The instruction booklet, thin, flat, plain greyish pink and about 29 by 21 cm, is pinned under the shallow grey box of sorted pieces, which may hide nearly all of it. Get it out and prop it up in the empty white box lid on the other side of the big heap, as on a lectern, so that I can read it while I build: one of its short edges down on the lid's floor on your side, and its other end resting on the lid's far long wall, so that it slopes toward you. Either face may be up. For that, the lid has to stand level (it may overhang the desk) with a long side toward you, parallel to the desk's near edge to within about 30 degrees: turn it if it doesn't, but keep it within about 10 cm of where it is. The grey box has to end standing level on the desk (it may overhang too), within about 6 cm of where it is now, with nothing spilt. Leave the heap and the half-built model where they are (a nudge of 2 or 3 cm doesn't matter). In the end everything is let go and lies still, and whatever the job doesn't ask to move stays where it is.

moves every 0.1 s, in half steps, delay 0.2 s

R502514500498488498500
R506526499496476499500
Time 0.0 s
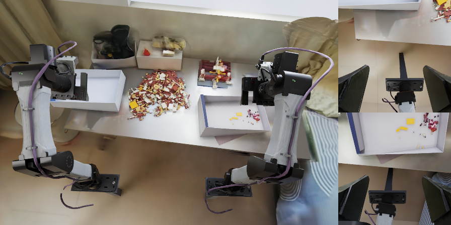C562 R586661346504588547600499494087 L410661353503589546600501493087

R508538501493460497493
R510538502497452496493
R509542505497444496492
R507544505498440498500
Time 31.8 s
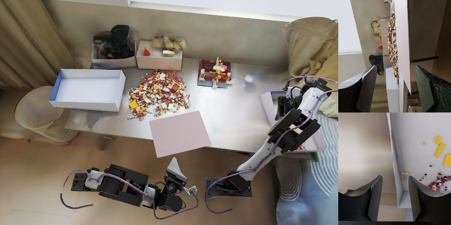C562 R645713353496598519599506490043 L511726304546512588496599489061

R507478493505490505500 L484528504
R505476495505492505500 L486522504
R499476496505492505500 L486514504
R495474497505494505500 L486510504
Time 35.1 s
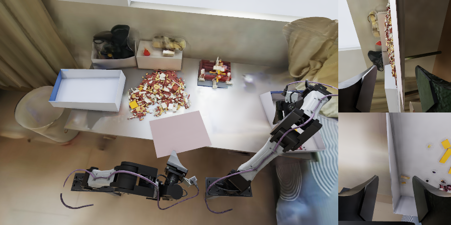C562 R645722351488598517599513496057 L512732318537511592494599490061

R505540536507504491500 L534508541498508500500
R506526529507504493500 L528506524498508500500
R505522521505504495500 L524504513498508500500
R500520516502504498460 L519500507498508498460
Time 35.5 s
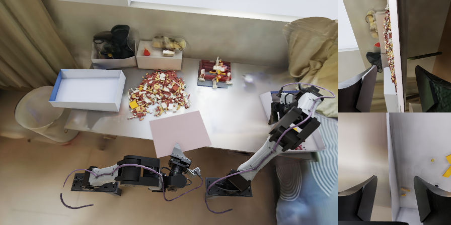C562 R645726354490598520599510497060 L515733325536512593493599490061

R498518514502504498460 L517500506498506498460
R498518512500504498460 L515502506498506498460
R498518512500504498479 L513500506497506496477
R498516512500504498488 L513500506498506498486
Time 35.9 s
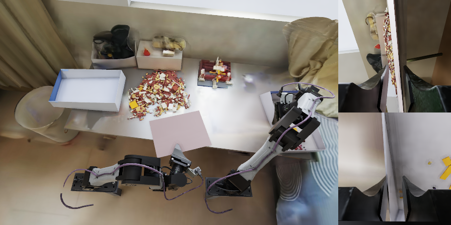C562 R645727354491597521599510497012 L516733325537512592493599490014

R498518510 L511504506
R498518510 L507510505497506507500
R498518510 L507510505497506507500
R498518510 L507510505497506507500
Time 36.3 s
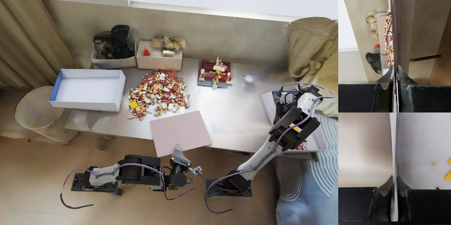C562 R645726354491597521599510497004 L516731325537511592497599490003

R498488510 L507480505501504506498
R498460510 L505452503505502505498
R488434504500494498497 L503420504509500503498
R479420495500482500498 L498394502510498501498
R466432489500470500498 L488386514510492497498
R459442486502460498498 L476388526509486495498
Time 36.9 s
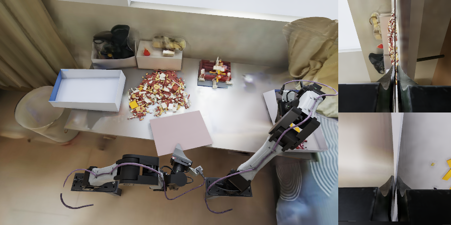C562 R645721354490598520599510498003 L517725325537509592496600492002

R462448489503462495498 L468408531508484497498
R462450489505460495498 L455430551506478499498
R462458488507460495498 L447442563502474498498
R461466486505460495498 L442446571502472498498
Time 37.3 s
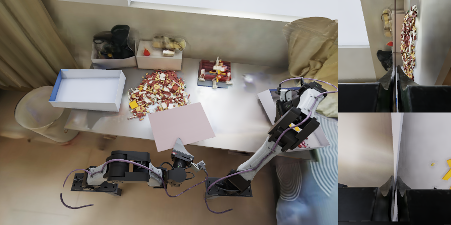C562 R640717352485597517598512514003 L516712329532504594499600496002

R459468486505458495498 L438446574499472496498
R460468490507456495498 L440446572499472492498
R462468489507458495498 L443450563499474494498
R462468488507458495498 L443452563499474490498
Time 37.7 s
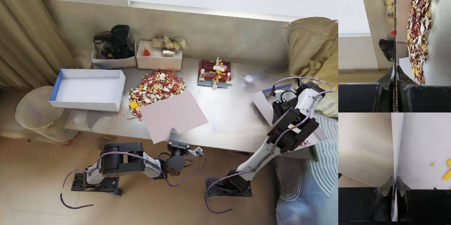C562 R635716349481597514594514532003 L508706341519504598499600496002

R460470488507456495498 L443452563498474488498
R460472488507458495498 L446452561498476486498
R458472488507458495498 L444450561500476484498
R458474488507456495498 L444448561501476482498
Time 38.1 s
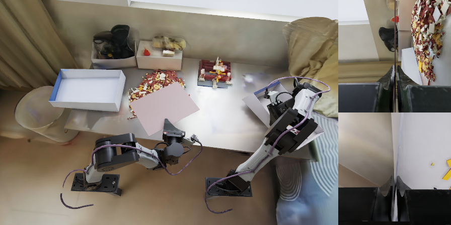C562 R630715347478597511586514550003 L499703352505506600499600494002

R460474488506460497498 L450448556501478482498
R456476488506458497498 L446446559503476479498
R454476489506456497498 L444446559503476479498
R454478487506458497498 L447448554505480479498
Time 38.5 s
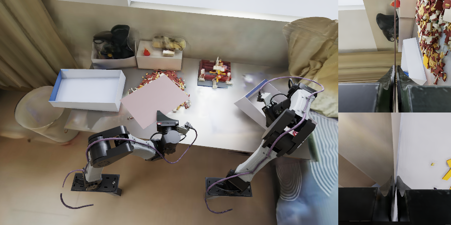C562 R625715345476597508575513565003 L490700361493507599501600493002

R452476489505458495498 L441450553505480479498
R452478489505456495498 L439450554505480479498
R454480489503460495498 L449452548505482479498
R452482487503458495498 L447450550507482479498
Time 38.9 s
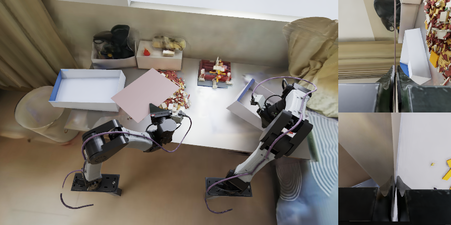C562 R618714344474596504560513579003 L480698370480508598505600493002

R450484487503458495498 L443454551507484479498
R454484487503462495498 L447456548507486479498
R452484489503460493498 L443454549507484479498
R448486490503458493498 L443452551509484478498
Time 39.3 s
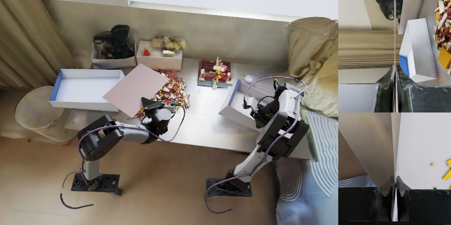C562 R611714343472596500544512589003 L469697378469509595509599493002

R452486489501460494498 L450454546509486478498
R448488492503460495498 L444456547509486478498
R448492490503458495498 L441456549509486478498
R454494487501462494498 L446454544511488480498
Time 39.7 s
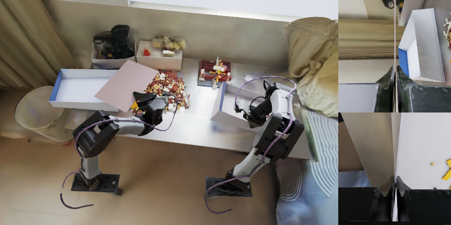C562 R603714343472596496526512596003 L460696385460511591513599494002

R462508491503468493498 L442454547511486480498
R475524494505474493498 L440456547511486480498
R483530496505480493498 L446456544511488480498
R495528505509486493498 L440462545511486480498
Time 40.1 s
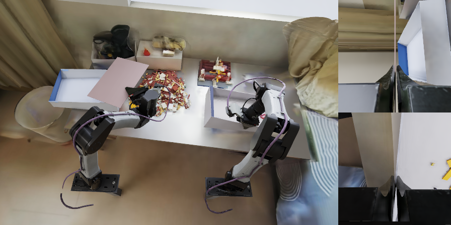C562 R595717340472595489510515598003 L449694392452512587518598496002

R502524512511490492498 L438466548511486482498
R499524508509494493498 L444468545511486482498
R499526504507494495498 L438474548510486484498
R496528503505494495498 L436484548508486485498
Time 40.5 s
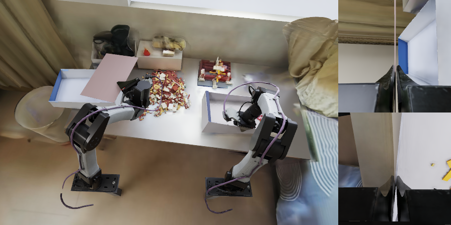C562 R595722341474596490507513599003 L438691398444513582523597501002

R496528501504496497498 L440492547506488487498
R494520499502496498540 L434496548506488487498
R493514497500496498540 L432496549508488487498
R493510497500496498529 L436492548508488487498
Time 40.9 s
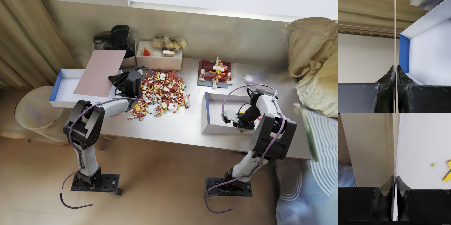C562 R595725341475596492506510599014 L427690404437514576527596504002

R498492500 L432492549510488486498
R502476502 L432490549510488486498
R505468503 L438492546510488488498
R509452503 L438492544508488489498
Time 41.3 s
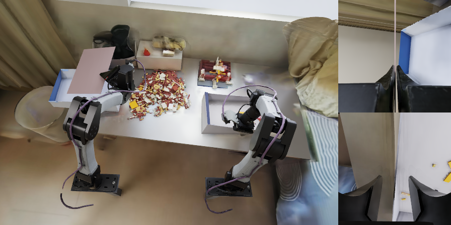C562 R595725341475596492506510599043 L415691411431516571530595508002

R508448497 L441492541508490489498
R505452491 L451490538508492489498
R506454487 L472490526509496491498
R508456485 L490490518509500493498
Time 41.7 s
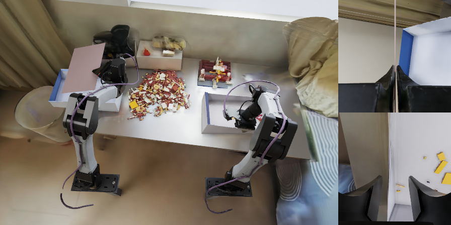C562 R596719344476597493504508600043 L404691416426518565532594511002

R510456486 L502492512507502495498
R506466485 L504490512509502495498
R506472485 L502490512509502495498
R504474483494500499500 L502490512509502495498
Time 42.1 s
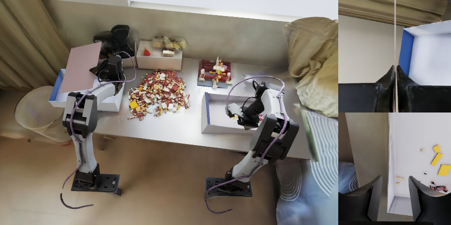C562 R598714345476597494504508600043 L403691417426518565533594512002

R506472487 L504488512507502495498
R506474489 L501488510507500495498
R506474489 L501488510510500497498
R506476489 L502486512510500497498
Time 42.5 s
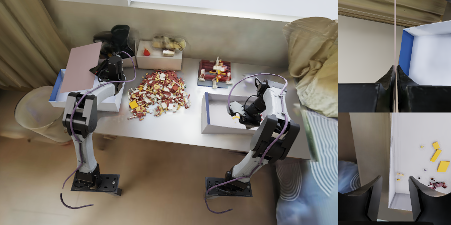C562 R598711345475597493504508600043 L403692417426519565533594511002

R504484487 L502486512510500497498
R504490485494498499500 L502484512512500496498
R502494486494498499500 L502482512512500496498
R502494488 L502482512512500496498
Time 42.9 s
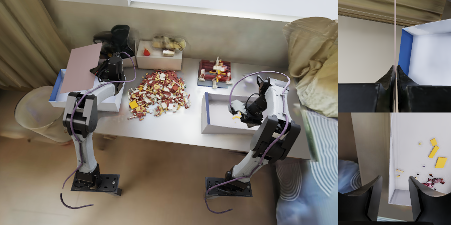C562 R598708345475597493504508600043 L403692417426519564533594511002

R504496489 L502482512512500496498
R504496489 L502482512512500496498
R505496491 L502480512512500496498
R505496491 L501482510512500496498
R503496491 L501484508510500497498
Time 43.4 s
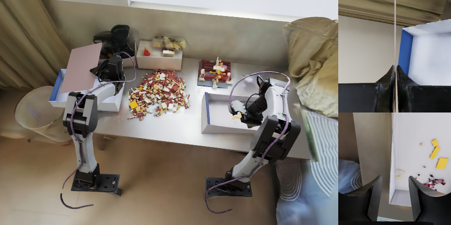C562 R598708344475597493504508600043 L403692417426519565533594511002

R503496491 L501488506508500497498
R504496489 L501488506508500497498
R505496491 L501490506508500497498
R505496491 L501490506508500497498
R503496491 L501490506508500497498
R503496491 L501490506508500497498
R503496491 L501490506508500497498
R503496491 L501490504508500497498
R503494491 L501494504506502497498
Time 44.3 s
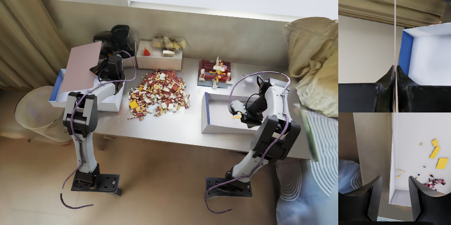C562 R598708344475597493504508600043 L403691418426518565534593513002

R505496491 L500496502
R505498493
R505500493
R505500493
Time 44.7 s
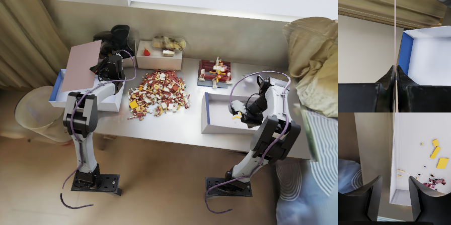C562 R598708344475596492504509600043 L403691418426518565535593514002

R505500493
R505500493
R505500493
R505500493
R503500495
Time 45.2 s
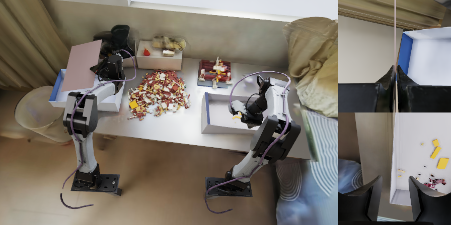C562 R598708344475596492504509600043 L403690419427517566535592515002

hold
L497500496
hold
hold
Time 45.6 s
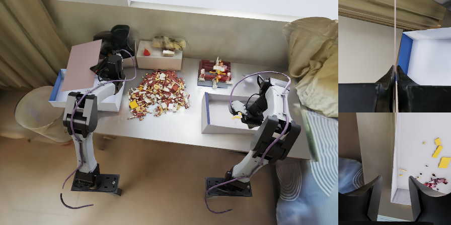C562 R599708343476597491504510599043 L403690419427517566535592515002

L491522497506498499498
L484544500512496498498
L478566499518496497498
L476584504518496497498
L480586503516496498498
L484574504514498498498
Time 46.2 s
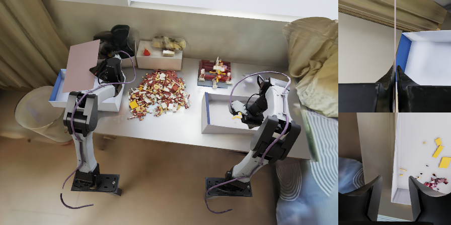C562 R599708343476597491504510599043 L400696419426513566537590523002

L492552503512500498498
L496542503508500499498
L498532500504500499540
L500528500498500500540
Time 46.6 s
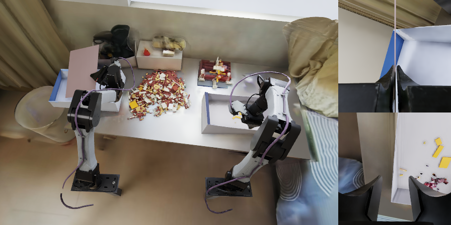C562 R599708343476597491504510599043 L399704419425510566537588530002

L500528498496500501540
L499530496492500503534
L499530496492500503528
L499532496490500503513
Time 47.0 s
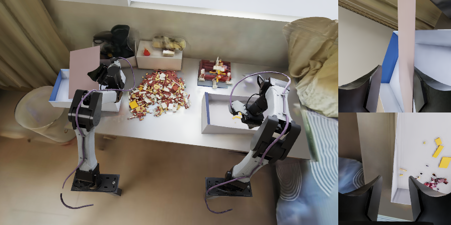C562 R599708343476597491504510599043 L399704420425508566538586533061

L499534494490500503500
L499534494488500504500
L499534494488500504500
L502554500486506490500
